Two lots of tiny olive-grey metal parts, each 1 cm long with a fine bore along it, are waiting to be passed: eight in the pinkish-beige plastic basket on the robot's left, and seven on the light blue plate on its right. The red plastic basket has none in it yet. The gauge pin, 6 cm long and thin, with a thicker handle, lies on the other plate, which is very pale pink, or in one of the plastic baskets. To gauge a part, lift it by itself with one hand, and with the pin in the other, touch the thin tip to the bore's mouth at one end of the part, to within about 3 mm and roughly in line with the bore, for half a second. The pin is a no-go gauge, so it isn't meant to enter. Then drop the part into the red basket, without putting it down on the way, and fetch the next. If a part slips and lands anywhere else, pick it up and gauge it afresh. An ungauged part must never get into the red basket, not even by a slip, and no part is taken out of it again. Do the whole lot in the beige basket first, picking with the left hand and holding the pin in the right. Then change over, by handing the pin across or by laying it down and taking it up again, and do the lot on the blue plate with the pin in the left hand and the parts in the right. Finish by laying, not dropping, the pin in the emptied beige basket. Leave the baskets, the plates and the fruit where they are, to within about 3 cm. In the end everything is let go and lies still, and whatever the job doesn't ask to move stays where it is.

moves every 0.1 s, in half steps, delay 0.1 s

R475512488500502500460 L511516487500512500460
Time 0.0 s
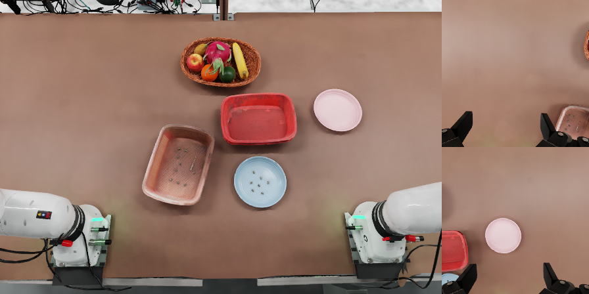C570 R637638404500600499600500498089e634598291 L368649400503600499600497504089e369596284

R451526476500502500460 L520530477500522500460
R433534468501504498460 L527540467502530501460
R421538457503504499460 L534544458504534502460
R419536447504506500470 L533544450506538501466
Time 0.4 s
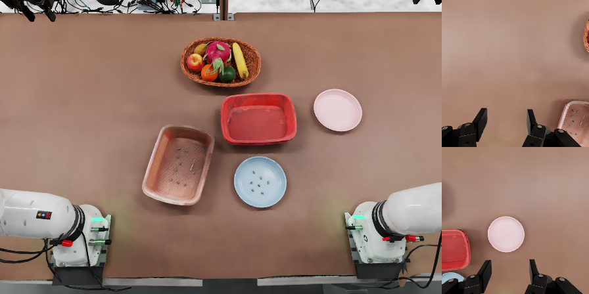C570 R631642403500600497600500498052e634597290 L370654399503600497600497495053e369596282

R427532444504506500476 L530538448506538501473
R428534443504506500491 L527540444505538503487
R427536444504506500500 L527540444505538503500
R428536447504506500500 L525540448507538503500
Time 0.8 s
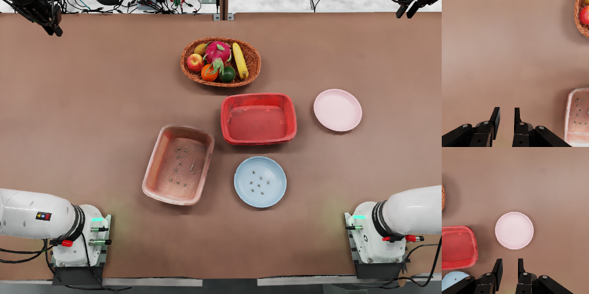C570 R619648397500600497600499496024e633596284 L376661393503600496597496478022e369595277

R425538448504506500500 L527542449507540503500
R423538447506506501500 L525542448507540503500
R427536449505508503500 L524540450507538503500
R425536448505508503500 L524540450507538503500
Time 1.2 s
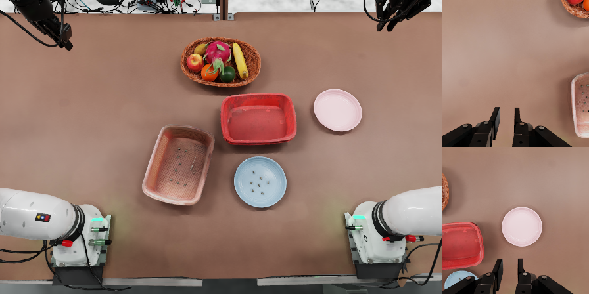C570 R608654392502600497600498495024e632595278 L381668388503600497592496460022e369595271

R423534447505508504500 L524542450507540503500
R424532450505506504500 L524540451505538503500
R423534449504506506500 L524540450505538503500
R421534448504508506500 L526540451505540503500
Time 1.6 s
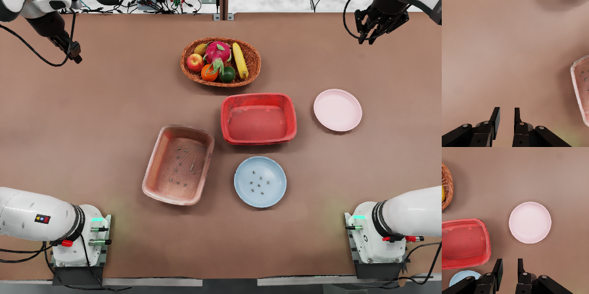C570 R597660386503600498600497494024e631595274 L385676382502600496583496445022e368595266

R423534449504508506500 L525538454507538503500
R423534449504508506500 L525538452507538503500
R420534450504508506500 L525538452508540502500
R423532452502508505500 L523538453508538502500
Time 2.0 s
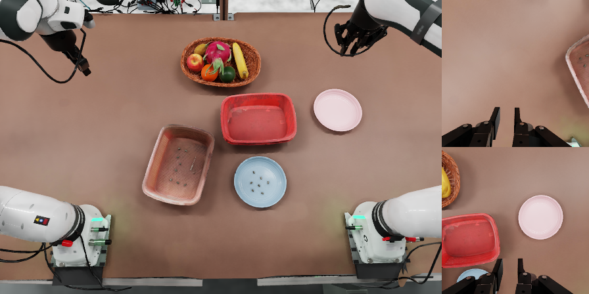C570 R585666380502600498600497492024e630595272 L390683376501600496572496431022e368595262

R423532452502508505500 L523538453508540502500
R422532451502508505500 L525538452508540502500
R425530453504508506500 L525536454506538501500
R423532453504508506500 L525538454506538501500
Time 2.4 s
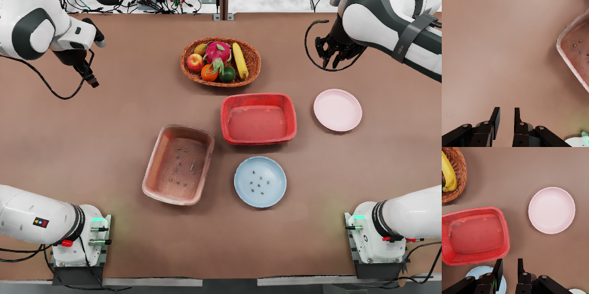C570 R574672374503600498599497490024e629595271 L395690370501600497558497419022e367595258

R421534453502508505500 L525538454506540501500
R424532454502508505500 L524536456506538501500
R422534455502508505500 L526538455508540502500
R418536458502508505500 L527540458509540500500
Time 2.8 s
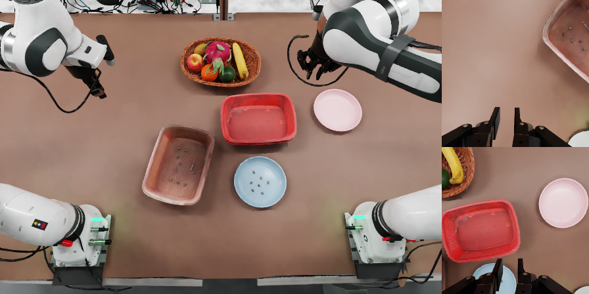C570 R563677368503600499599497489024e628595270 L399697365500600496543496410022e365595256

R419536461500508504500 L526540459509538500500
R416540462499506506500 L526542461507538499500
R414540462497506505500 L524542465506540501500
R416540463497508505500 L524540469506538501500
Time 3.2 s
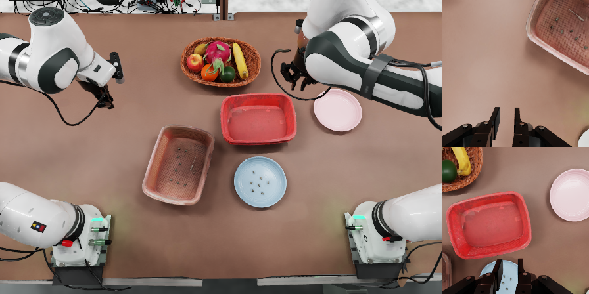C570 R552682362503600500599497487024e626596270 L404705360500600497526497403022e364596255

R414540462497508505500 L526546475506528501500
R412540462499508506500 L526552479506518501500
R416538463500508504500 L526554484506510501500
R416538463498508504500 L523552489504508500500
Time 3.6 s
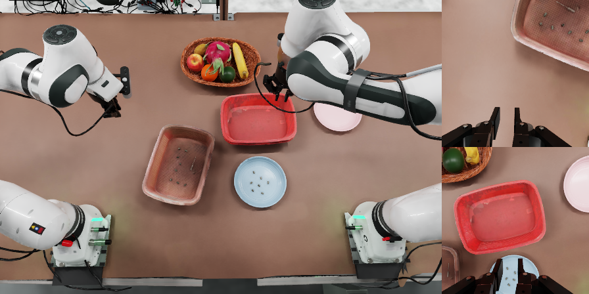C570 R541689356502600500599498485024e624596274 L408712355500600499514499401022e364596256

R416538466498506504500 L522548495
R418536471499506502500 L520542501
R415534474501506503500 L516528503
R412534475502506501500 L512516503
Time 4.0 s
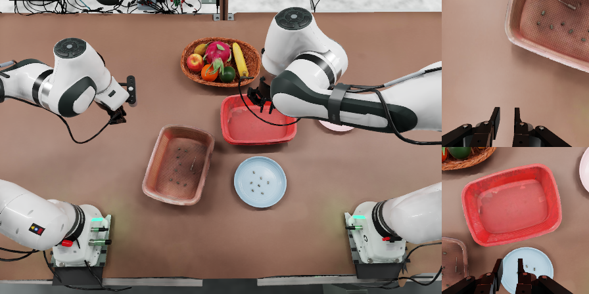C570 R530695349500600499599499483024e620597278 L410719354500600499511499401022e365595258

R414532476 L510508503
R412534475 L510502503
R410536474502506501500 L510500503
R412534475502506501500 L510500503
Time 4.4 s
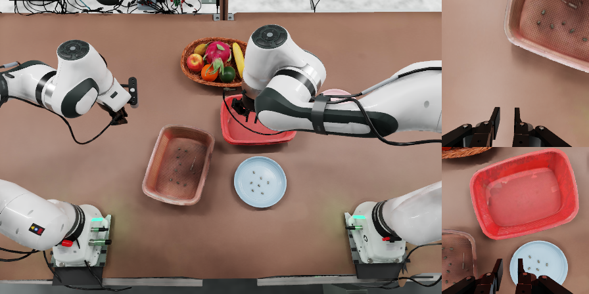C570 R519701343501600499598499482024e616598283 L411720354500600499511499401022e366595259

R410536474500506500500 L508500502
R408536473 L504500500
R409534476501506503500
R408536475501506503500
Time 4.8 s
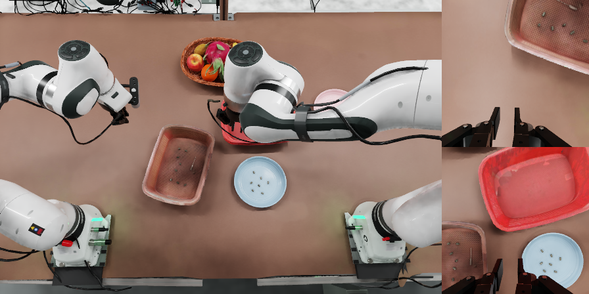C570 R507707338501600500598499480024e610601290 L412720354500600500510500401022e366595259

R407536472501506503500
R408534473501506503500
R407536472499506502500
R405536472499506502500
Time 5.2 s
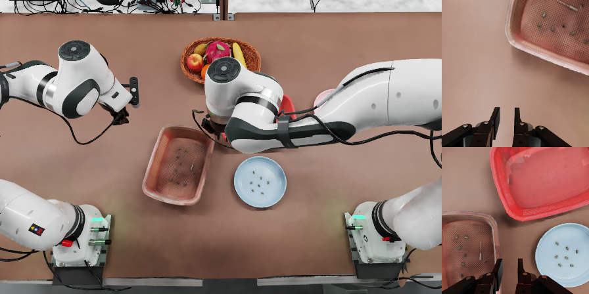C570 R496712332501600500598499478024e603605296 L412720354500600500511500401022e366595259

R408536475502506501500
R409540476502506501500
R409546476502506501500
R415546479502506501500
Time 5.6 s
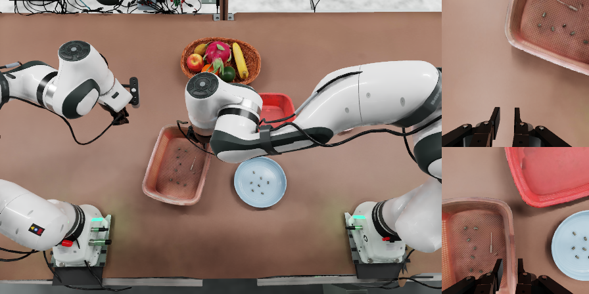C570 R485718326500600499597499477024e595611300 L412720354500600500511500401022e366595259

R418554480502506501500
R422560482502506501500
R427562485502506501500
R437564492502506501500
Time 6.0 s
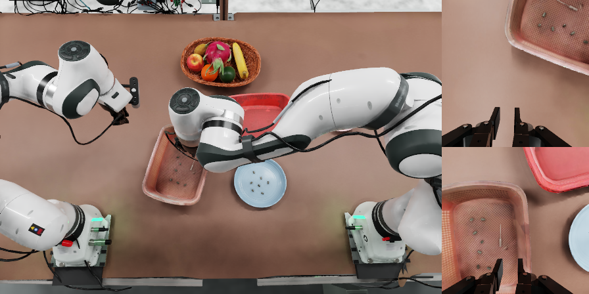C570 R475727321501600499597499475024e587619303 L412720354500600500511500401022e366595259

R448562497
R459554502
R465544503
R471532506
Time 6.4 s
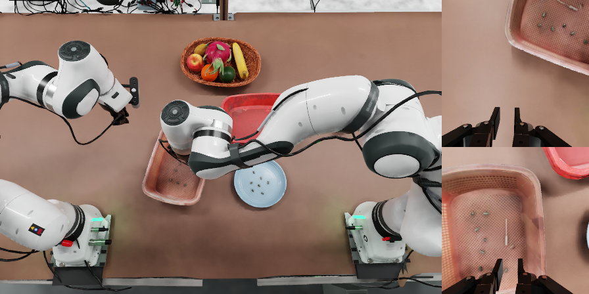C570 R469737319502600499597498474024e580625305 L412720354500600500511500401022e366595259

R477522507
R480518508
R483516507
R483516507
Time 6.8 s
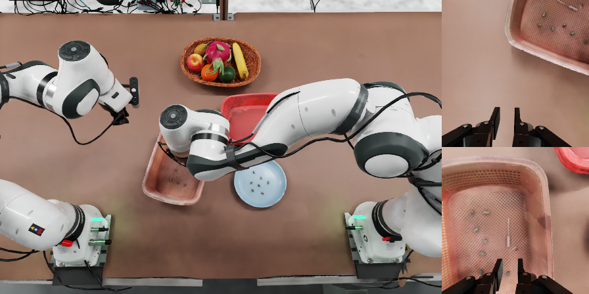C570 R468741319502600498597498474024e578628305 L412720354500600500511500401022e366595259

R483518507
R483518507
R485514508
R486508506
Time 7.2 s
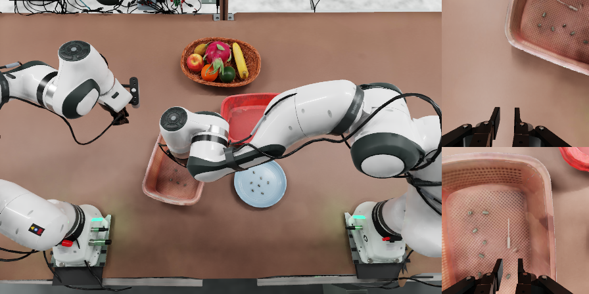C570 R468744319502600498597498474024e577630306 L412720354500600500511500401022e366595259

R486502506
R486498506
R487496509
R487498509
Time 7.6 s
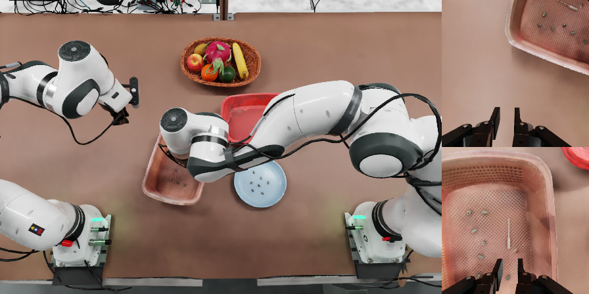C570 R467744319501600499597498474024e577630306 L412720354500600500511500401022e366595259

R488498505
R492502503
R495502502
hold
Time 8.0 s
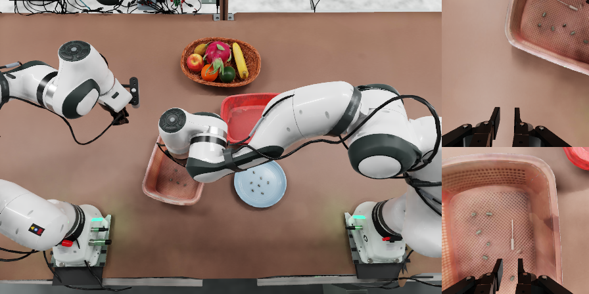C570 R466744320501600500596499473024e576631305 L412720354500600500511500401022e366595259

hold
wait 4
R503526504500502500500
R503552508
R503554508
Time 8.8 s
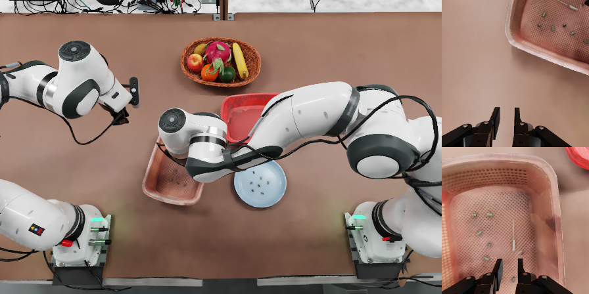C570 R466745320500600500596500473024e576632306 L412720354500600500511500401022e366595259

R504560506500504500500
R502554505
R500544504
R501536503
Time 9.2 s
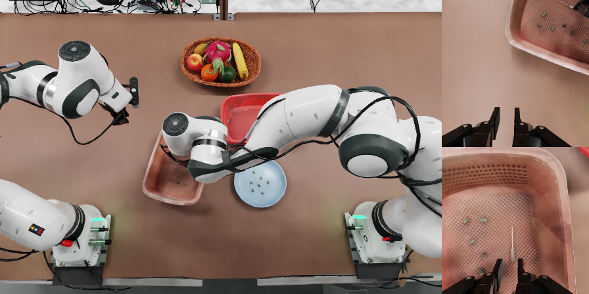C570 R466754322500600500596500471024e574635307 L412720354500600500511500401022e366595259

R499530502
R497524501
R497520501
R497518501
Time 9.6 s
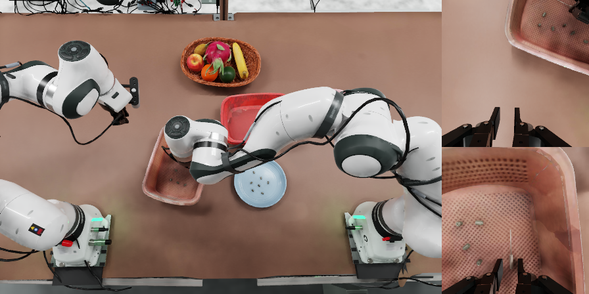C570 R466759322501600500596500471024e572637307 L412720354500600500511500401022e366595259

R497514501
R497512501
R497508501
R497506501
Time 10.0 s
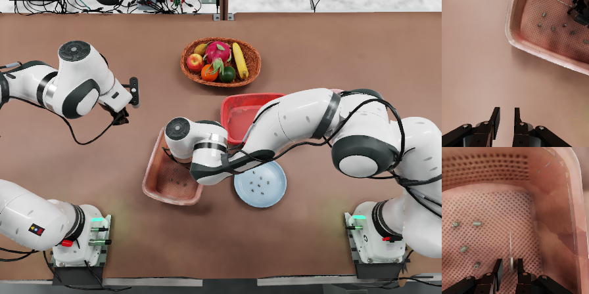C570 R466761322501600500596500471024e572639308 L412720354500600500511500401022e366595259

R497506501
R500506500
R500506500
R500506500
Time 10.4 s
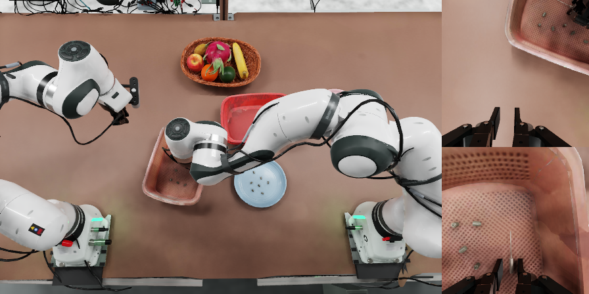C570 R466762322500600500596500471024e572639308 L412720354500600500511500401022e366595259

R500506500
R499506502
R499508502
R499508502
R499506502
R499506502
R499508502
R499506502
R499506502
R499506502
R499506502
R500504500
R500502500
R500502500500502500476
R500502500500502500476
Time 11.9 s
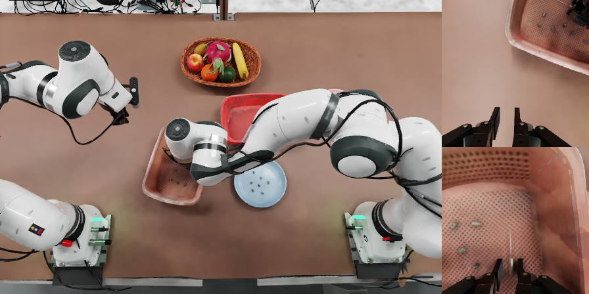C570 R466762322500600500596500471024e571639308 L412720354500600500511500401022e366595259

R500502500500500500477
R501502498500500500494
hold
hold
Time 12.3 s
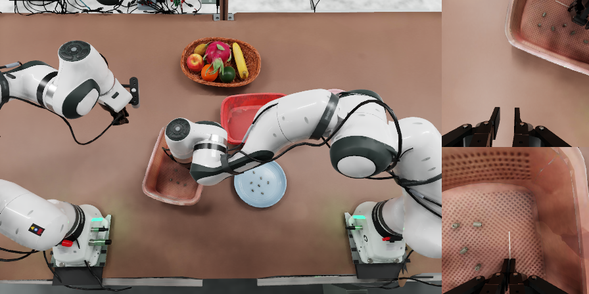C570 R466762322500600500596500470004e571639307 L412720354500600500511500401022e366595259

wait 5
R503472499504498502496
R503442499508494502496
R503424499510492503496
R506398501522486504496
R513382504532480507496
R523402502530484503496
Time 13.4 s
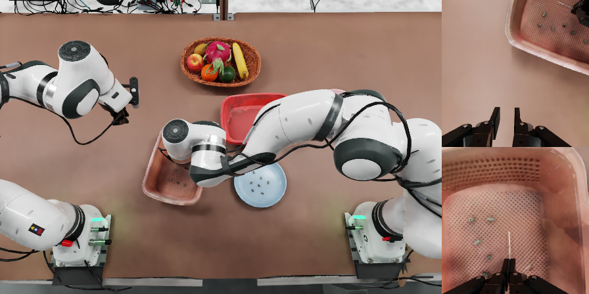C570 R463755322497600506597504475004e572636305 L412720354500600500511500401022e366595259

R537406498534482503496 L524512492500496500500
R543412499538480505496 L547524485500492500500
R558422495544476506496 L571534477500490500500
R571428486547474505496 L587544471497490501500
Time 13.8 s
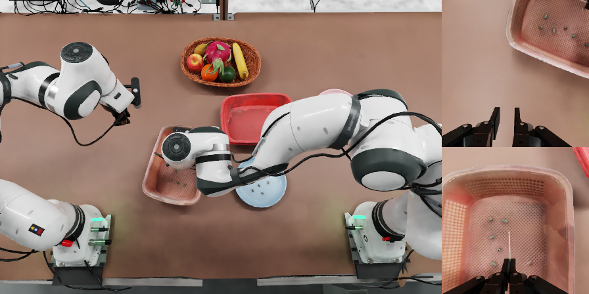C570 R463744321493597523599510487004e576627298 L414721354500600501514501401022e367595260

R591442478547476503496 L593548469496490500500
R605454471547476500496 L593548469496490498500
R613466468545478500496 L594546472495490497500
R616474467543478499496 L595542473495488496500
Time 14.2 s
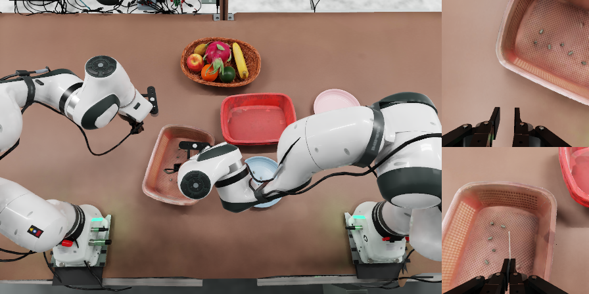C570 R471739318487588545599513503004e581617289 L425727349498600502518502402022e371595265

R616478467543480499496 L597544474495488496500
R615480469544482497496 L597546474495488496500
R616478472545484495496 L592554476495488497500
R614474475547484494496 L587562478495488497500
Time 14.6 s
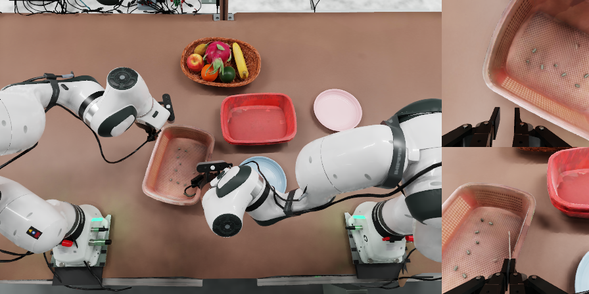C570 R485740311481577561598510517004e587611281 L437733346499600503524503403022e376595271

R610470476547486494496 L576572481495490497500
R604470479545488495496 L562578486494494499500
R581468488535490497496 L546564491
R554466499523494498496 L536558495
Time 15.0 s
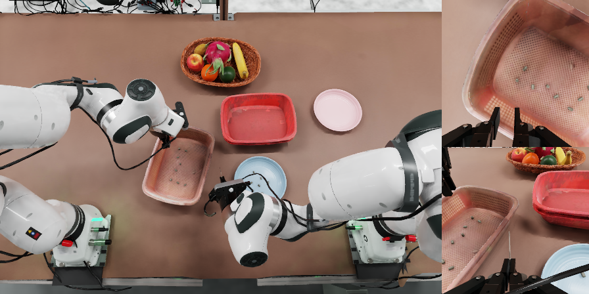C570 R498741305478563574596502527004e590609275 L446742342500600501528501404022e383596279

R533464509513498500496 L530552499
R521464517508500502496 L525546499
R516466517506500501496 L521542497
R516468517506500501496 L520530496
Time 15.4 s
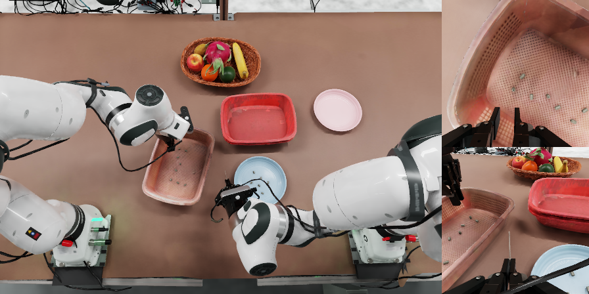C570 R501740303477560577596500529004e591608273 L448749342500600500529500404022e387599286

R519470516506502501496 L517526497
R518474513 L516524499
R514480509 L514524498
R509490504 L513526500
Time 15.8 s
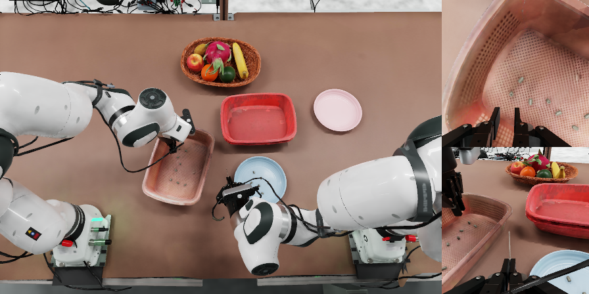C570 R503737305477557579596500528004e592607273 L449752342500600500529500404022e389600290

R504498502 L513526500
L513524500
R496506498 L513520502
R496506498 L510514503
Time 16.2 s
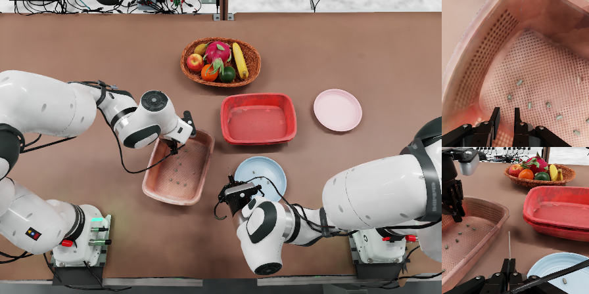C570 R504736306477557579596500528004e594606273 L450755341500600500529500404022e391601292

R496506500 L508510502
R496506500 L507508503
R496506500 L507506503
R496506500 L507506503
R496506500 L506506501
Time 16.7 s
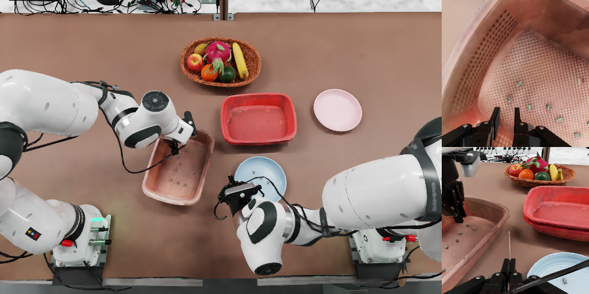C570 R504736306477557579596500528004e594606273 L450755341500600500529500404022e391601293

R496506500 L504506500
R496504500 L502504501
R496504500
R496502500
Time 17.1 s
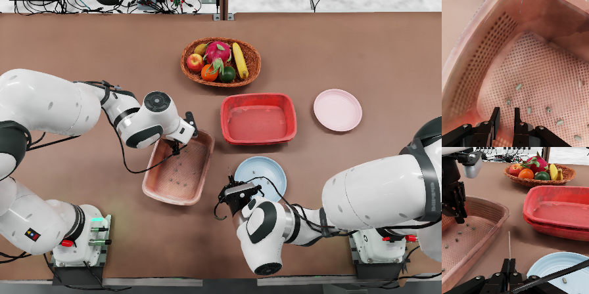C570 R504736306477557579596500528004e594606273 L451756341500600499529499404022e392602293

R496502500
hold
hold
hold
